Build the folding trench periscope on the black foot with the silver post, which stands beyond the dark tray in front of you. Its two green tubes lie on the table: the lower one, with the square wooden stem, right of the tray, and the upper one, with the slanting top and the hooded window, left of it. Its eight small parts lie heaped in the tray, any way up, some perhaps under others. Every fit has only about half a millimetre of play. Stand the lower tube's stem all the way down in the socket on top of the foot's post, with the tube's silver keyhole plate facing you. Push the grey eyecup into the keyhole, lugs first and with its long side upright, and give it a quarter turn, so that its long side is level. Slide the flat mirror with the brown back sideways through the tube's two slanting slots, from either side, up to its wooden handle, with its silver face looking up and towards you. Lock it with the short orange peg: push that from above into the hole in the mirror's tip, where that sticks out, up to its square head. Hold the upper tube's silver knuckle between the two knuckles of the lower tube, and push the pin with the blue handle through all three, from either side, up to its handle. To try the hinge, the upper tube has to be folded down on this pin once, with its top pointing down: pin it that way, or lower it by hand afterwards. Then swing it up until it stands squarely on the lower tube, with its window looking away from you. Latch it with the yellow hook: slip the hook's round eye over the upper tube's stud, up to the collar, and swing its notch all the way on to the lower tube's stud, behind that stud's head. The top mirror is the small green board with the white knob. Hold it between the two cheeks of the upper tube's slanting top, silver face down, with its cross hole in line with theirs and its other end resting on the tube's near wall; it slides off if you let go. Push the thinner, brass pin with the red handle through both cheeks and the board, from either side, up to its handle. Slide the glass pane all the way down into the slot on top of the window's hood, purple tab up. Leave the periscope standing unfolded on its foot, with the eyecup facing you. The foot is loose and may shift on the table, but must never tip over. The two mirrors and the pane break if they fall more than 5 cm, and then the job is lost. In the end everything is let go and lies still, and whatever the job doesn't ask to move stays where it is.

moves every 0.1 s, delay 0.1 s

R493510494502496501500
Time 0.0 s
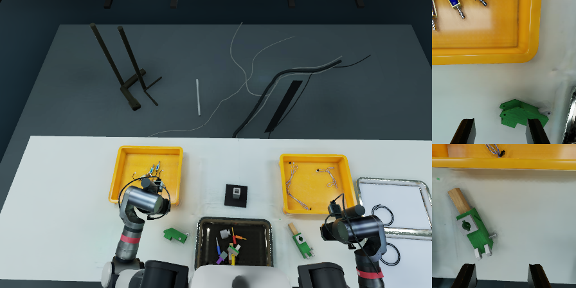C563 R612786290497600507600503501045e617742223 L435793316505599509600495497045e418749251

R487521488505492501500
R479534479509485503500e487488450
R474540475513479503500e480482440
R475542471511480502500
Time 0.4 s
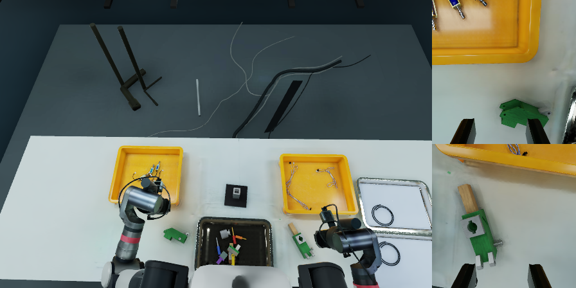C563 R606796287493598519598504519045e613741212 L435793316505599509600495497045e418749251

R476539476511483502500
R483534485508488501500
R487530489504493500500
R493521498502497500500
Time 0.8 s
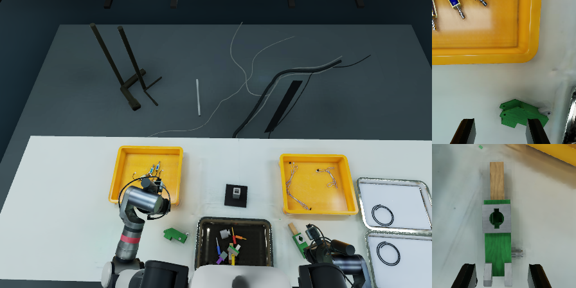C563 R597810279486594530591501541045e603737197 L435793316505599509600495497045e418749251

R496515500
R499507503
R498502502
hold
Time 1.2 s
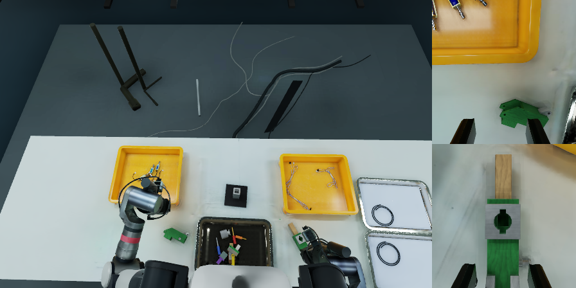C563 R596815279485594531591501542045e601738197 L435793316505599509600495497045e418749251

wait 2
R498503502
R498505504
R498513505
R497520507
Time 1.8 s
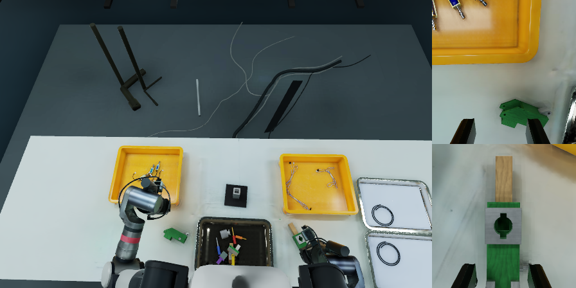C563 R595818281485594531591500542045e601740198 L435793316505599509600495497045e418749251

R496521507
R496519507
R497514505
R498510503
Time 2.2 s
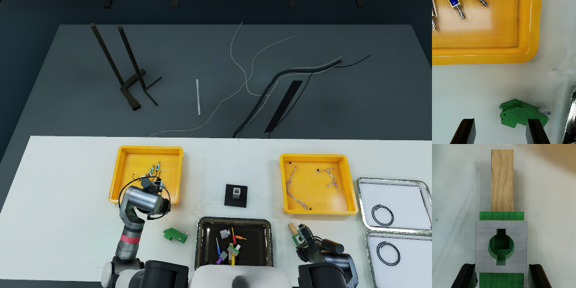C563 R594825283485594531591500542045e599743201 L435793316505599509600495497045e418749251

R499505502501500500460
R500502501501500500460
R500500500500500500465
R500500499500500500465
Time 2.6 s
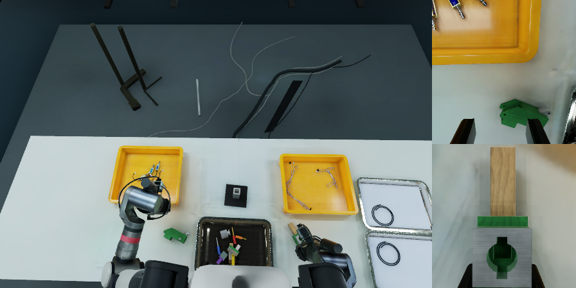C563 R594826284485594532591500542036e599744202 L435793316505599509600495497045e418749251

R500501499500500500465
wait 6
R495486502500498501490
R489472505500496501490
R470468518502489501490
R452472527503483502490
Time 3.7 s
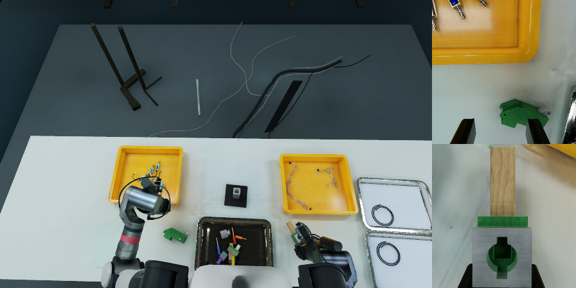C563 R590820285482594530588501547036e600744203 L435793316505599509600495497045e418749251

R441471531504479503490
R443469529504478501490
R444467526505477500490
R444465525506476499490
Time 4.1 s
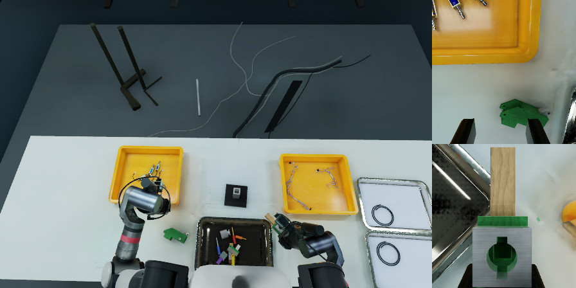C563 R567808296472592527571501570036e602750216 L435793316505599509600495497045e418749251

R444464521506475497490
R444462520507473496490
R445461518509471494490
R446460517511470492490
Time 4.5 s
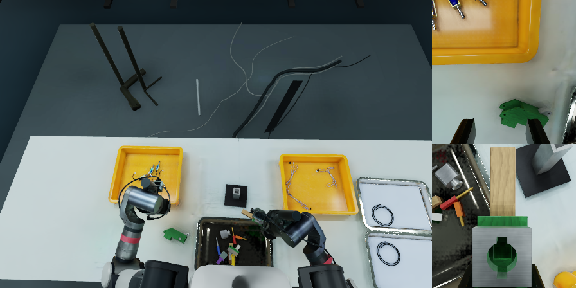C563 R545794304467592523541492591036e601755239 L435793316505599509600495497045e418749251

R447462516513466488490e486489584
R449464516516463485490e483478588
R461473518520462479490
R467480519522461476490
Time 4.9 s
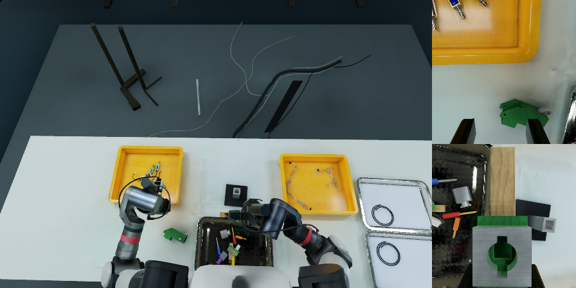C563 R524780310473593526489471595036e594751271 L435793316505599509600495497045e418749251

R479490525525464472490e479460559
R488496530527466471490e485456551
R501501539530470468490
R506503543531474468490
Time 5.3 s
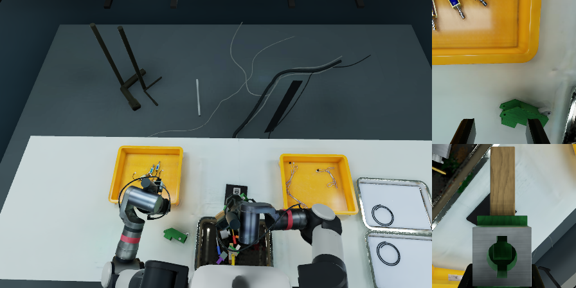C563 R517777321492586550431459560036e585737293 L435793316505599509600495497045e418749251

R511502545531478469490e488466525
R512499545530482471490e487465523
R512495541526487476490
R509495533522490480490
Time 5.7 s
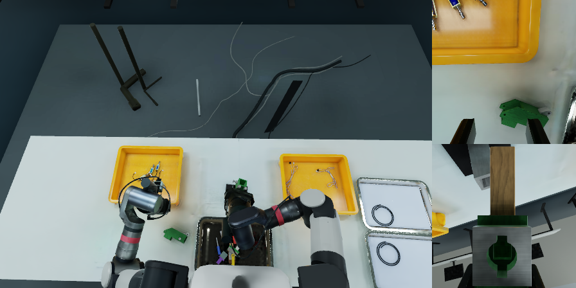C563 R521777339504559581405478521036e580726302 L435793316505599509600495497045e418749251

R504503518512494489490
R501512506504498496490e488492505
R500509501e490491505
R500501502
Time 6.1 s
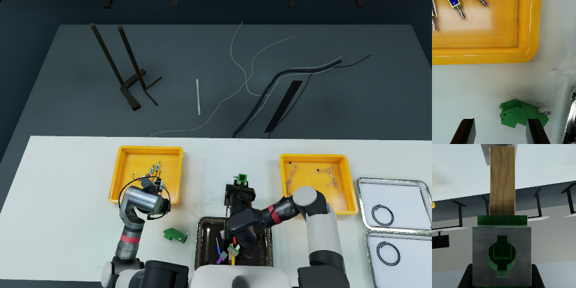C563 R523779345505545589401489512036e576723304 L435793316505599509600495497045e418749251

hold
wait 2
R500496503
R500493505
R500494504
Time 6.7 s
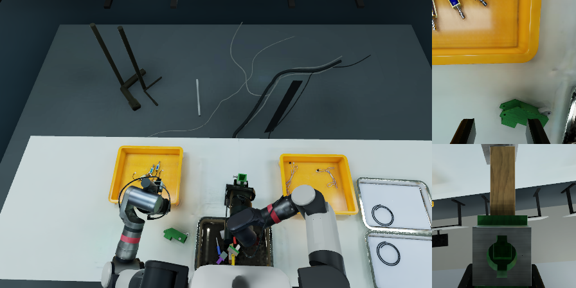C563 R523779346505545589401490511036e575721304 L435793316505599509600495497045e418749251

R500497502
hold
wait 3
R500504500
R500507500501500501490
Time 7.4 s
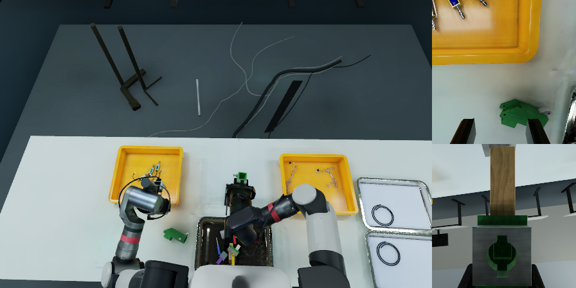C563 R523778347505545589401489511036e575721305 L435793316505599509600495497045e418749251

R500510499
R500511498
R501507500e496498501
R503503501e497495503
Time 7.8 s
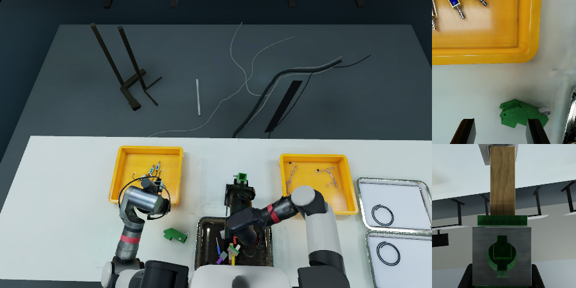C563 R523780347505544590401488511036e575722304 L435793316505599509600495497045e418749251

R503503501
R503503501
R502502500501500497490
R500502498502501496490
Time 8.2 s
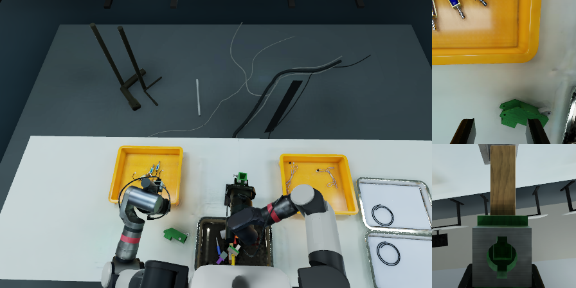C563 R523780348505544590401488511036e574721305 L435793316505599509600495497045e418749251

R498502496503501495490
R498503495504500494490
R497503495504500494490
R497504495504500494490
